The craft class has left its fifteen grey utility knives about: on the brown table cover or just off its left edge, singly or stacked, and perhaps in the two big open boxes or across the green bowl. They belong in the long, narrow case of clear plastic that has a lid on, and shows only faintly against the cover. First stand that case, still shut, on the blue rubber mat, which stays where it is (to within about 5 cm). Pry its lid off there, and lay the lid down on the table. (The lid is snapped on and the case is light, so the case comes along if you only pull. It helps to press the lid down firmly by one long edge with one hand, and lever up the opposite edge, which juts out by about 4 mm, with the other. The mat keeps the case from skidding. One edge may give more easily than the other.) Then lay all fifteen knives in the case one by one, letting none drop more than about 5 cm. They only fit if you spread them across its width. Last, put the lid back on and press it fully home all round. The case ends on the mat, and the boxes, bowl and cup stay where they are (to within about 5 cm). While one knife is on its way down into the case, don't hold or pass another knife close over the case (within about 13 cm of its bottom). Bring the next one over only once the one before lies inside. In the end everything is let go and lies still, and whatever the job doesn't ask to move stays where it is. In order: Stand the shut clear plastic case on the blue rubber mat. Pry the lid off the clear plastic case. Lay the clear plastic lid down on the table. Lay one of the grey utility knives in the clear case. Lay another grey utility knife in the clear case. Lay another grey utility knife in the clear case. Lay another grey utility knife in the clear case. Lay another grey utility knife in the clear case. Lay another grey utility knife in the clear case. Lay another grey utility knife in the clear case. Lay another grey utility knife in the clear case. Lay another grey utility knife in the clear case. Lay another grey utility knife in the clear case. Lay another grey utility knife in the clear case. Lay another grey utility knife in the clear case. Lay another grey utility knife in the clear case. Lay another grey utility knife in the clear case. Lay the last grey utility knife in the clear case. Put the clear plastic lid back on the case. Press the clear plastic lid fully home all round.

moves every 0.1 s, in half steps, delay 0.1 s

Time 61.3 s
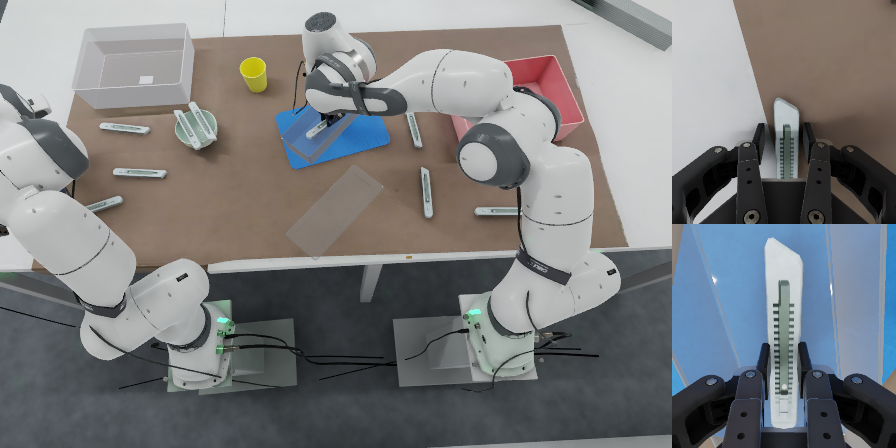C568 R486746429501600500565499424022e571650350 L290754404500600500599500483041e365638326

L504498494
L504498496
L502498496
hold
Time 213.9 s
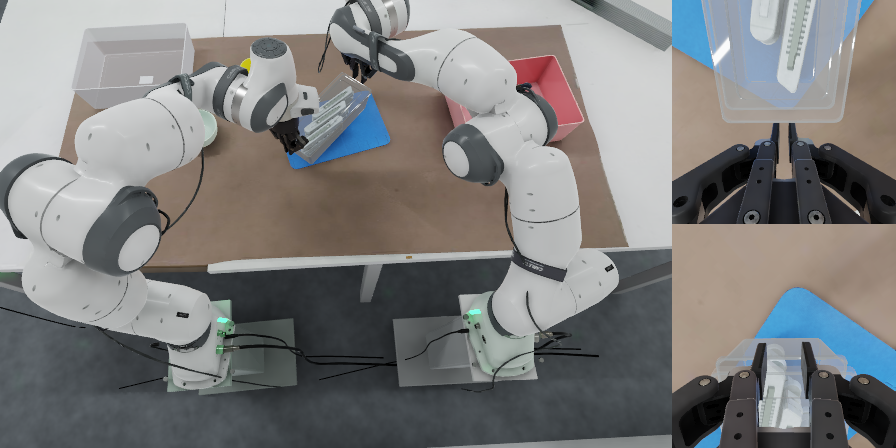C568 R510734458501600499577499436028e570658355 L462734396500600497577498437011e408621302

R502504510 L505504516508498500500
R502504510 L505502514508498500500
R502502510 L503502514508498500500
R502502510 L503502514508498500500
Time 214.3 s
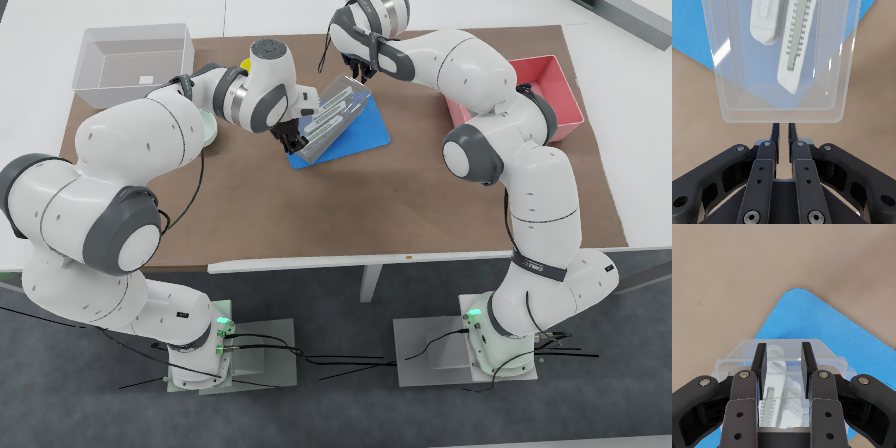C568 R510734458501600499577499437028e570658355 L462734396500600497577498437011e408621302

R502502508 L503502512506498500500
R500502506 L502502508
R500502504 L500502504
L498502500
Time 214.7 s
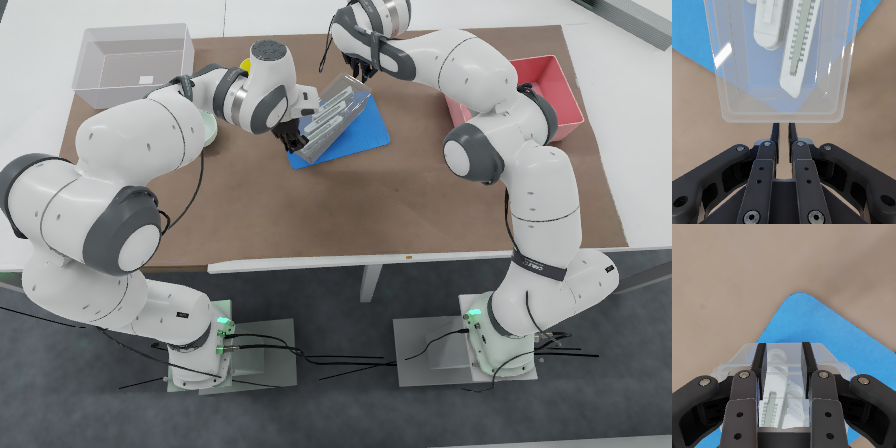C568 R510735459500600500577500437028e570658356 L462735397500600499578499437011e408621302

L496502498
L494500496
L494500494
L494498496
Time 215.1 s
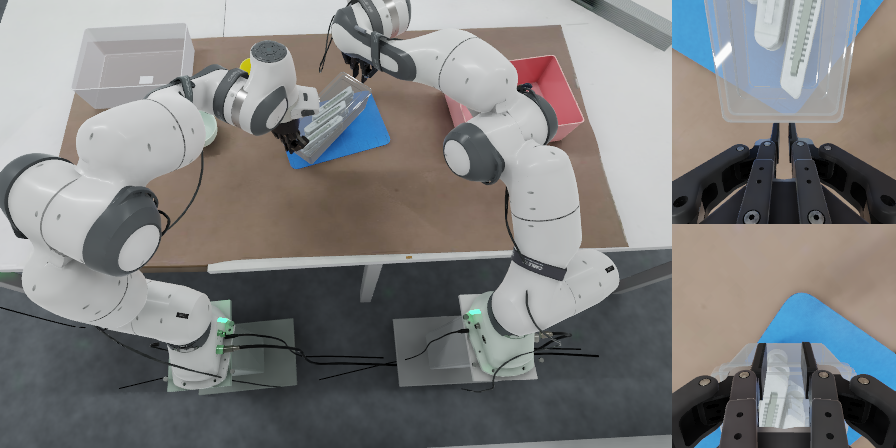C568 R510735459500600500578500437028e571658356 L462735398500600500578500437011e408621302

L496498496
L496496496
L496496496
L496496496
L496496496
L496496496
L496496494
L496498494
L496498494
L496498496
L496498496
L496498496
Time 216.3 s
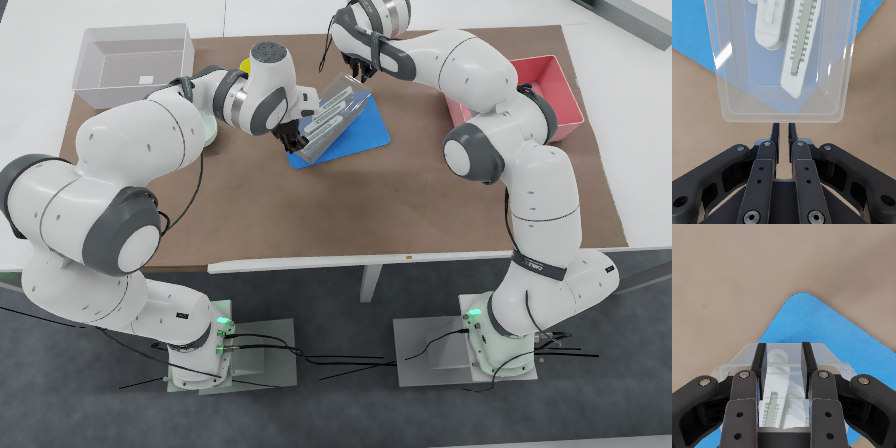C568 R510735459500600500578500437028e570658356 L462735397500600500578500437011e408621302

L496500496
L496502496
L496502496
L498502496
